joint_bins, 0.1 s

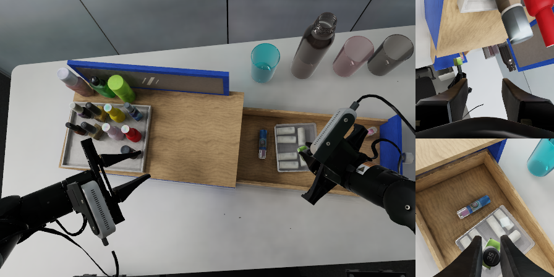R joints 18 78 -37 37 22 -68, 296 -163 171, 48 39 -79, 76 -63 15, 15. L joints 18 87 -29 96 -66 -19, 276 172 211, 41 -82 -40, 90 29 33, 42. Camera 196 -1 780, 22 6 -97, -4 -100 -7

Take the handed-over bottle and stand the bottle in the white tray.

138 134 116 123 137 121 24 113 140 117 128 128 132 111
